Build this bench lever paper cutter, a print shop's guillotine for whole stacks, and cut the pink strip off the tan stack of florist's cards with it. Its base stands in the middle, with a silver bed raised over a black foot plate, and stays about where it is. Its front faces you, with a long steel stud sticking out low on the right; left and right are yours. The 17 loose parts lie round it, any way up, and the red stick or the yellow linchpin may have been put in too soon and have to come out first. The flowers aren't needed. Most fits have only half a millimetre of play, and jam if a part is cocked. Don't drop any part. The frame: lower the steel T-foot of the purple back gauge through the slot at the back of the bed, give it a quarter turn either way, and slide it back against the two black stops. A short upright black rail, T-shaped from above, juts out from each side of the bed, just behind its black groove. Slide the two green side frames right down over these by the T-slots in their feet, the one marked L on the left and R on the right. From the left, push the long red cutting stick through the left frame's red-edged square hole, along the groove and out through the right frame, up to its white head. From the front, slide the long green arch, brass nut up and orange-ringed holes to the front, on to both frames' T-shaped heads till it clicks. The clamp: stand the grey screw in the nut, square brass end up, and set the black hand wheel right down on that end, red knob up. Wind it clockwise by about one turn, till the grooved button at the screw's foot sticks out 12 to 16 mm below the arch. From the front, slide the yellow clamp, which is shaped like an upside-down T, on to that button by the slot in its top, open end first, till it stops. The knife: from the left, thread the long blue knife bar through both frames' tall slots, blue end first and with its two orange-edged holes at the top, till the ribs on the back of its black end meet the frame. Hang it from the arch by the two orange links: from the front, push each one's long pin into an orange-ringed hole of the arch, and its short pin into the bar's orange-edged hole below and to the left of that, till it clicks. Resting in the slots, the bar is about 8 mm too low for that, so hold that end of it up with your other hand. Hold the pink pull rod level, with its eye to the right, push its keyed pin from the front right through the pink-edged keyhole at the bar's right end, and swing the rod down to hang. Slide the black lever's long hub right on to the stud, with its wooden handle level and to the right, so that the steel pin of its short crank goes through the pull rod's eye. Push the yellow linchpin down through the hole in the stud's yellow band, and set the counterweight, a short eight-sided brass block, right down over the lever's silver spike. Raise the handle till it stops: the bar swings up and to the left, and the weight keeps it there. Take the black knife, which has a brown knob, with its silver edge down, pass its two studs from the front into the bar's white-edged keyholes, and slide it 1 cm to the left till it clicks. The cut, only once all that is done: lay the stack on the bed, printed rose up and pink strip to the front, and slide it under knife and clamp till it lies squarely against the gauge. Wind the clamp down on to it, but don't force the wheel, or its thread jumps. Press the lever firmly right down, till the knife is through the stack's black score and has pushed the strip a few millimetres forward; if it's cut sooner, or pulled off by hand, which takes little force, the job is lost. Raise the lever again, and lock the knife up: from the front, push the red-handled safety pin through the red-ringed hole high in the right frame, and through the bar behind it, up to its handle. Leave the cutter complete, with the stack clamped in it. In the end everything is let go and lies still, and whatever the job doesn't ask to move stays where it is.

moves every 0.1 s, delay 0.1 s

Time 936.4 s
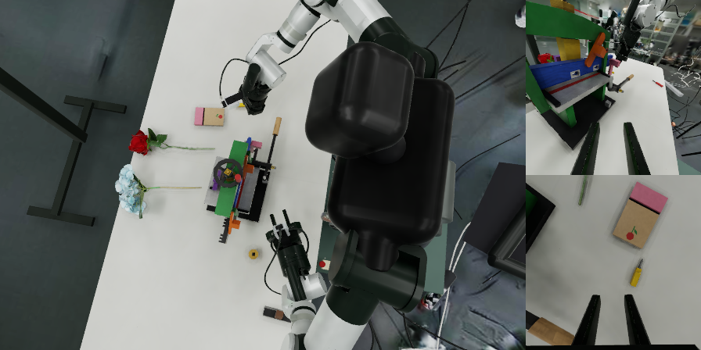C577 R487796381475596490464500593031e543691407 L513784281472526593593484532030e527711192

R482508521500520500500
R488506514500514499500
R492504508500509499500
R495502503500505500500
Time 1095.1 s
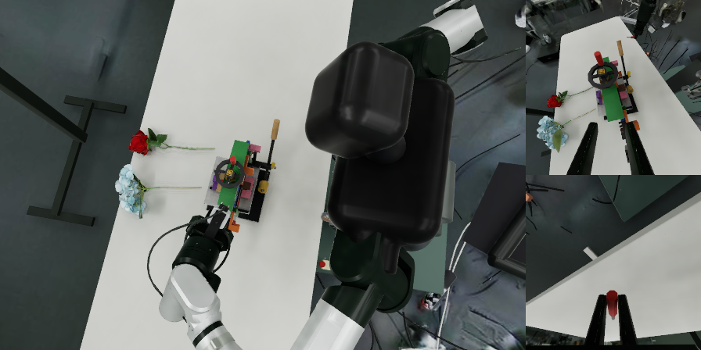C577 R568799395481596518431500428013e624693389 L470732272520570569589517457035e504668189

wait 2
R492496496498500501490
R483493491497500501490
R465484484494499503490
R452478478491499505490
R445471475490496507490e480505518
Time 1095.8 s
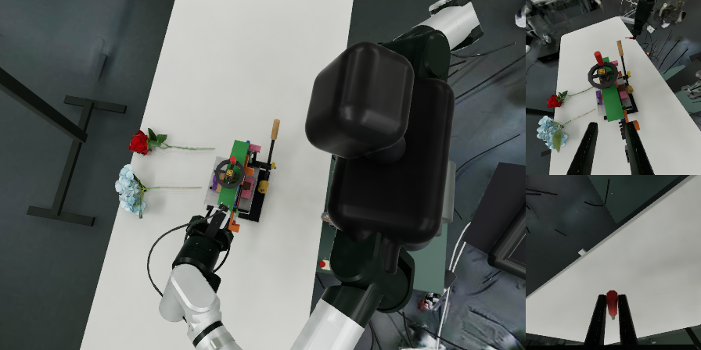C577 R559795390479597511431493428013e621693392 L470732272520570569589517457035e504668189

R444468474490494507490e476504519
R444465473491493508490
R445462473491491509490
R446461473490491510490
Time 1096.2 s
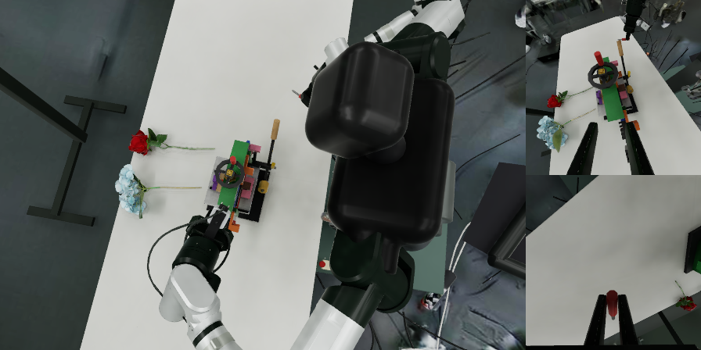C577 R538782378470595495438476426013e612694400 L470732272520570569589517457035e504668189

R447461474491491511490
R446459474491491512490
R447458473490491513490e466495517
R453462473491491513490e469497514
